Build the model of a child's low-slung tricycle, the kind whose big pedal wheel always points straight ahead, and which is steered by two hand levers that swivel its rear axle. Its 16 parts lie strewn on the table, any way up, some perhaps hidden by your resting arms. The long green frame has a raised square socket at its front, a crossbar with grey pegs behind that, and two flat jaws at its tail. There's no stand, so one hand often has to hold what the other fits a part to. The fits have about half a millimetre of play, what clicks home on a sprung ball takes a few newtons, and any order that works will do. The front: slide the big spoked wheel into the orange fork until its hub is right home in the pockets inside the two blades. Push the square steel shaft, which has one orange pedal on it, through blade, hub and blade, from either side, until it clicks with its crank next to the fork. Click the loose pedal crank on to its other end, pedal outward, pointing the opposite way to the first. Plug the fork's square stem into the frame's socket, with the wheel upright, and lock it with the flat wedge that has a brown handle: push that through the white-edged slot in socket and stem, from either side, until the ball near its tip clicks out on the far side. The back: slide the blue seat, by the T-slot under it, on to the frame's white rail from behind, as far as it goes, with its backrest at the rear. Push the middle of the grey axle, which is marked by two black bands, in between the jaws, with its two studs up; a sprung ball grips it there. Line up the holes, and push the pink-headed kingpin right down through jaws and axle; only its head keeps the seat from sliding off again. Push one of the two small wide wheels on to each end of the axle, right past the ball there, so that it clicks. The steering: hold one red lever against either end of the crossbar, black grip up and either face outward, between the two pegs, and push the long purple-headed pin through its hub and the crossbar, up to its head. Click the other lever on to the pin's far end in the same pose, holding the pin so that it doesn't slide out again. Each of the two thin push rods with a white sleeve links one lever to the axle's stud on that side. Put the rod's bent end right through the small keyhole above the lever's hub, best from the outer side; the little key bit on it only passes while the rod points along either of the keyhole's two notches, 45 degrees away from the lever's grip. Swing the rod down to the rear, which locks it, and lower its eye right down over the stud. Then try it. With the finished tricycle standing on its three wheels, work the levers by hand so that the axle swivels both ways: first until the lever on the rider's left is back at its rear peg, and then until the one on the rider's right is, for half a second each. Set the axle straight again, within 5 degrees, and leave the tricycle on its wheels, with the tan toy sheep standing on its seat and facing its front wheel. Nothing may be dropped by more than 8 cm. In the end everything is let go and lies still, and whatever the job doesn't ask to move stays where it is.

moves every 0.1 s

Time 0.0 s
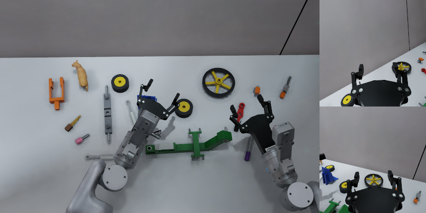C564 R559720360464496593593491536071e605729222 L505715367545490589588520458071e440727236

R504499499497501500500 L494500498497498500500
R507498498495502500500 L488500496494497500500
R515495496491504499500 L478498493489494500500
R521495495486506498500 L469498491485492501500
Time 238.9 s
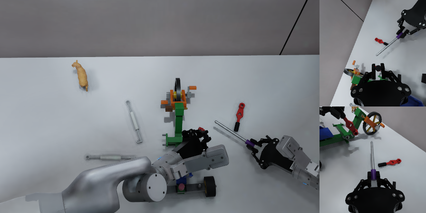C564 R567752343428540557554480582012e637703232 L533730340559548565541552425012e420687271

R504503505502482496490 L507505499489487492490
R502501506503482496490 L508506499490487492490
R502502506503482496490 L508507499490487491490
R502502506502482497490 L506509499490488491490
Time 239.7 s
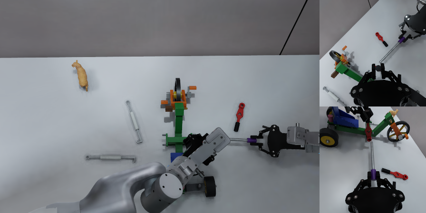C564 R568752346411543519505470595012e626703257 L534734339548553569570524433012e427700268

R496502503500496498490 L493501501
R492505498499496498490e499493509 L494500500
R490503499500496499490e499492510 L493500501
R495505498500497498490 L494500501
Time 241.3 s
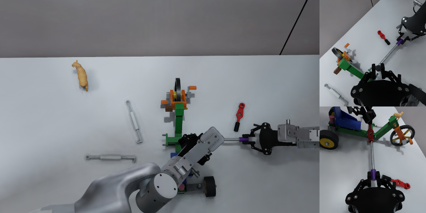C564 R563752346411544514500469595012e625699262 L531734340548553570571523434012e425700267

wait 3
R499501500 L499500501
R498501500500499499490 L499500501500499500490
R498500500
R497499501
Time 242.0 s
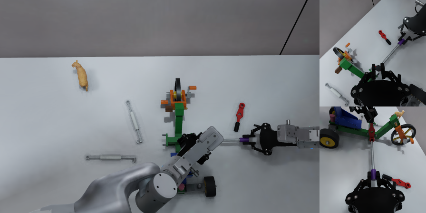C564 R563753346412545513499470595012e626699262 L531734340547553570572523434013e425700267

R496500501
R494500500
R492500500e502495502
R491499500e503494503
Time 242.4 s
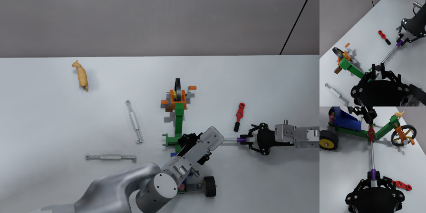C564 R561753346411545513499470595012e626699262 L531734340547553570572523434013e425700267

R495500500
R496499500
R494499500
R494499500
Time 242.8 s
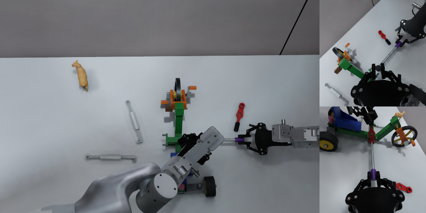C564 R560753346412545513499470595012e626698263 L531734340547553570572523434013e425700267

R494499500
R493499500
R492499500e502494503
R491499500e502494503
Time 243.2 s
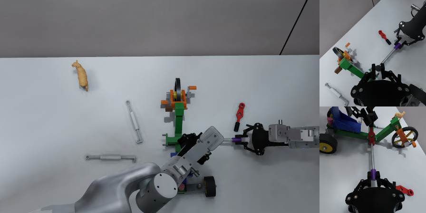C564 R557753346412545513499470595012e626697263 L531734340547553570572523434013e425700267

R496499499
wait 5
R498500500
R498500500500500501490
R498500500
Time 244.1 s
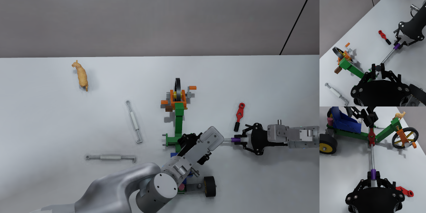C564 R557753346412545513499470595013e626696263 L531734340547553570572523434013e425700267

hold
R497499500 L499499500
R495499500 L497499500
R494500500 L496500499
R493500500 L495500499
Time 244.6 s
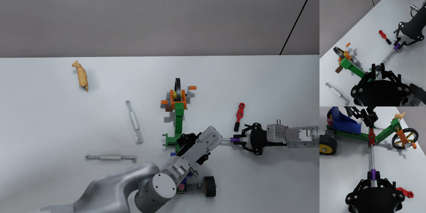C564 R556753346412545513499470595013e626696263 L530734340547553570572523434013e424700266

R493500500 L495500500
R493500500 L495500500
R492500500e499496504 L496500500
R492500500e499496505 L497500500
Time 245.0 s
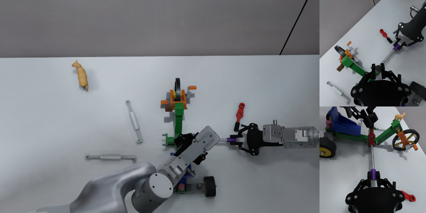C564 R554753346411544513499470595013e626696264 L528734340547553570572523434013e423699266

R495500500
R496500500 L498500500
R495500500
R495500500
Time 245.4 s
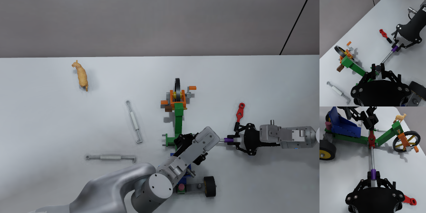C564 R552753346411544513499470595013e626695264 L528734340547553570572523434013e423699266

R497500501
hold
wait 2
R496500501
R493500500
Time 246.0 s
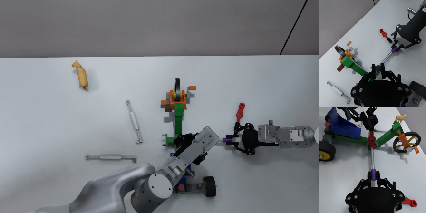C564 R551753346411544513499470595013e626696264 L528734340547553570572523434013e422699265

R489500500
R486500500
R485500500
R485499499
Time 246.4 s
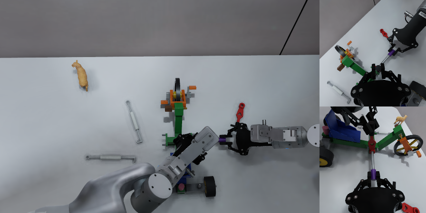C564 R546753346411544513499470595012e625696265 L528734340547553570572523434013e422699265

R485499499
R485499499
R485500500
R484499500
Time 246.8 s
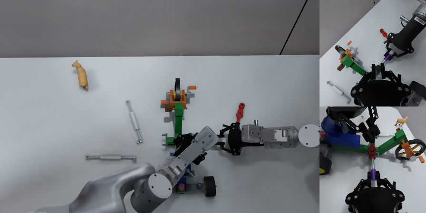C564 R540752346411544513499470595012e623697266 L528734340547553570572523434013e422699265

R485499500
R488499500
R491499500
R492500500
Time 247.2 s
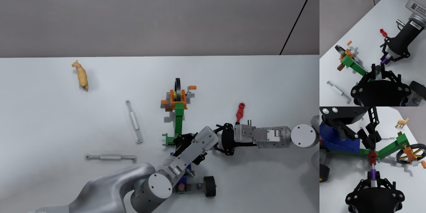C564 R536752346411544513499470595012e622697267 L528734340547553570572523434013e422699265

R492500500
R491499500
R493499500
R494500500
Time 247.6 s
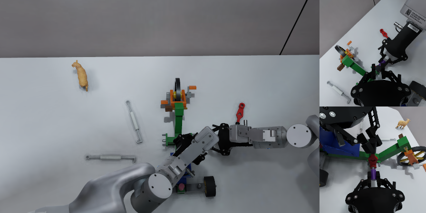C564 R533752345411544513499470595012e621698267 L528734340547553570572523434013e422699265

R495500500
R496500500
R498500500
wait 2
R500499500500499500514 L500500500501500500514
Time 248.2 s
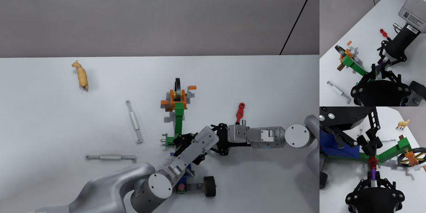C564 R532752345411544513499470595013e621698267 L528734340547553570572523434013e422699265

R501499500500499500509 L499500499501500500509
R506497499500500500506 L496497495500500500506
R511496498 L493496493
R521492498 L489490488
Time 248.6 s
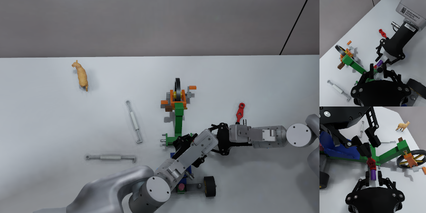C564 R533750345411544512498469595021e622697267 L527733338548553570571523434021e421699264

R529490497 L485486483
R526491498 L486488485
R520493498 L489492489
R513497500499503500512 L499497493499500498500
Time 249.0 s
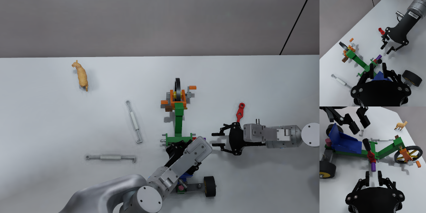C564 R541747344411544513499470595023e627695264 L523728331548553570572522434021e416697261

R510500504498506500512 L508500495498500496500
R509503506496511500508 L521502492495501492500
R511503507495516499500 L531502489494501488500
R512503507495517499500 L533502488493501487500
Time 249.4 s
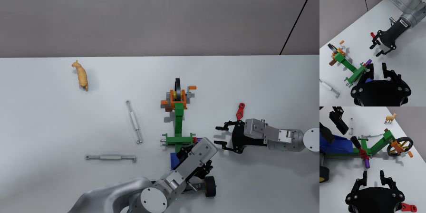C564 R543747348415545527517475595032e630694260 L532728327556551566573508432021e419700261

R510503506495517500500 L533504487492502487500
R510503506494517500500 L525503491495501490500
R511503506494517499500 L517503494497500493500e510513497
R511503507495517499500 L508502497498500497500
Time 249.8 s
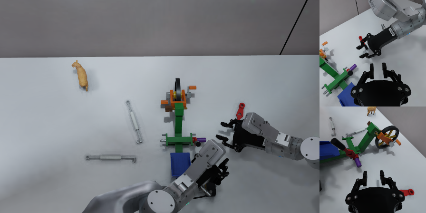C564 R546748351424548544541482590032e634694255 L542729324563547561572494431021e424705261

R510503507495517500500 L502501499
R510503507494517500500
R511503507495517500500
R511502507495517499500e499509492
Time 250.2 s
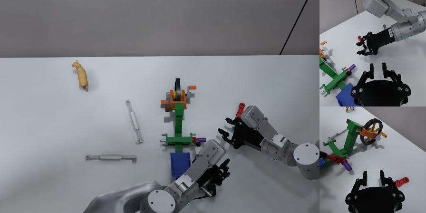C564 R549748355435551557560488579032e635695252 L542729324563548561572493431021e424706261

R511503507494517499500
R506501508495517501500
R504502507495516501500
R505502507495516501500
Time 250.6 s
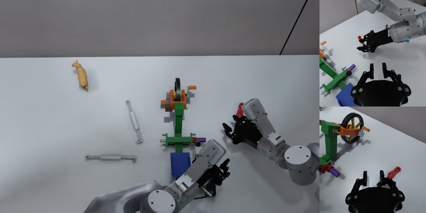C564 R554750359455557569581493559032e632700251 L542729324563548561572493431021e424706260

R505501508495517501500
R505502507495517500500
R505502507495516500500
R506502508495517501500
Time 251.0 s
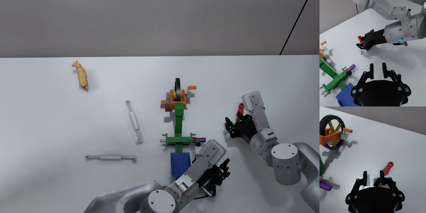C564 R557750363473562574593497536032e625707253 L542729324563548561572493431021e424706260

R506502509495517501500
R507504508494517501500
R508503509494517501500
R507503509495517501500
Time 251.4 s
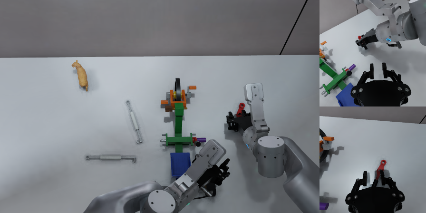C564 R560751366492568573599499512032e615713256 L542729324563548561572493431021e424706260

R507503509495518500500e465515509
R507503509494517500500e464513510
R505504508495515501500
R505502506497511501500
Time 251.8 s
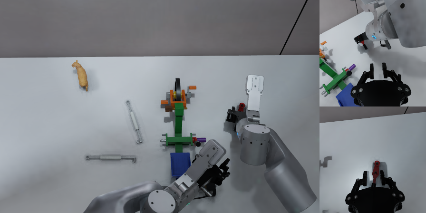C564 R562752369508573568599499489032e602717260 L542729324563548561572493431021e424706260

R504502505497509501500
R506502506497511500500
R505502506497511501500
R504503505497509501500
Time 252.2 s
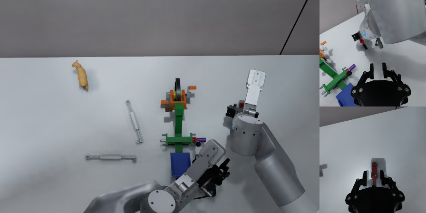C564 R564752371518575563597498475032e594718264 L542729324563548561572493431021e424706260

R505502505497508500500e480501506
R503502503498505500500e485502502
R501502501
R503502500
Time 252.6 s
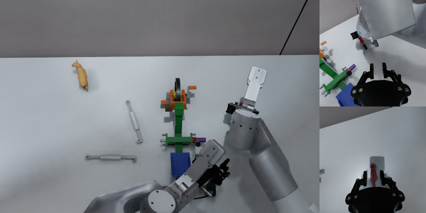C564 R565752372521577561595498470032e590718265 L542729324563548561572493431021e424706260

R501502500
hold
hold
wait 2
R502507505
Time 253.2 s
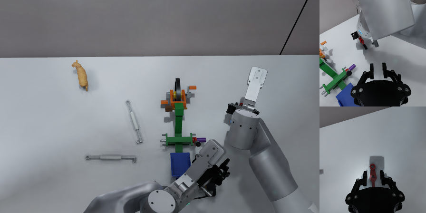C564 R565753373521577560595498469032e590718265 L542729324563548561572493431021e424706260

R503514510499499501500
R505518511
R508517512
R507513509
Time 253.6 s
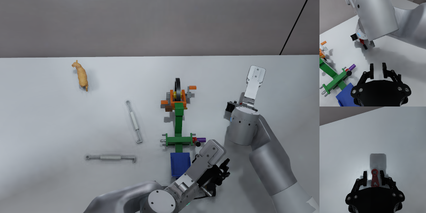C564 R566760377520578560596499470032e590716267 L542729324563548561572493431021e424706260

R506509506
R504505504500501500476
R503503502500501500476
R501500501500500500476
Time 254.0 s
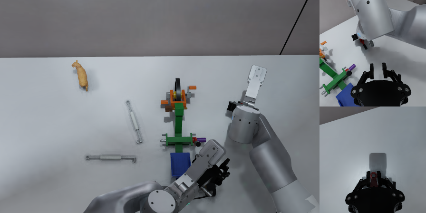C564 R567762378521578560595498469017e590715268 L542729324563548561572493431021e424706260

R500500501500500500483
R500500501500500500483
R499500500500499500483
hold
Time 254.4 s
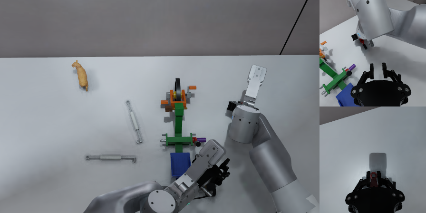C564 R567762379520578560595498470017e590715268 L542729324563548561572493431021e424706260

R500496500
R502491500
R502484500
R502479501
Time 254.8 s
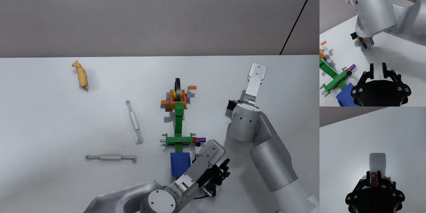C564 R567758378520578559595498470017e590715268 L542729324563548561572493431021e424706260

R502481502
R502485501
R501492500
R501497501e496501499
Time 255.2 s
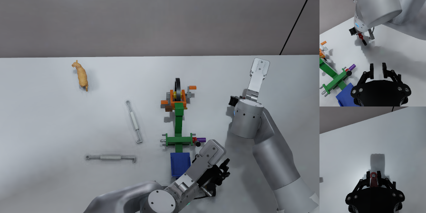C564 R567753379520577560595498470017e589714269 L542729324563548561572493431021e424706260

hold
R499501499
hold
hold
